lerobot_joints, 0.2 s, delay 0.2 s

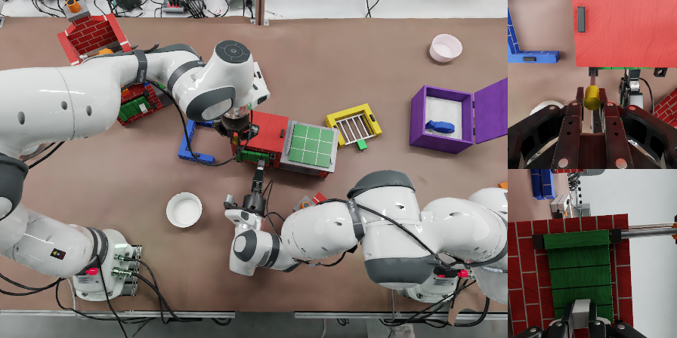R joints 85 52 6 -102 -84 82 65, 278 7 99, 99 -17 1, -1 -2 100, 19. L joints -22 7 -34 -120 1 120 -45, 310 87 225, -10 3 -99, -19 -98 -1, 18. Camera -68 31 1063, 32 0 -95, 1 -100 0
{"right_j1.pos": 84.6, "right_j2.pos": 51.9, "right_j3.pos": 5.7, "right_j4.pos": -101.6, "right_j5.pos": -84.1, "right_j6.pos": 82.2, "right_j7.pos": 65.5, "right_grip.pos": 21, "left_j1.pos": -21.6, "left_j2.pos": 7.2, "left_j3.pos": -33.7, "left_j4.pos": -119.6, "left_j5.pos": 0.9, "left_j6.pos": 120.5, "left_j7.pos": -44.6, "left_grip.pos": 21}

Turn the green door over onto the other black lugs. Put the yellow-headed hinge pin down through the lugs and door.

{"right_j1.pos": 84.6, "right_j2.pos": 51.9, "right_j3.pos": 5.7, "right_j4.pos": -101.6, "right_j5.pos": -84.1, "right_j6.pos": 82.2, "right_j7.pos": 65.5, "right_grip.pos": 0, "left_j1.pos": -22.3, "left_j2.pos": 12.0, "left_j3.pos": -33.0, "left_j4.pos": -120.4, "left_j5.pos": 3.1, "left_j6.pos": 124.4, "left_j7.pos": -45.9, "left_grip.pos": 0}
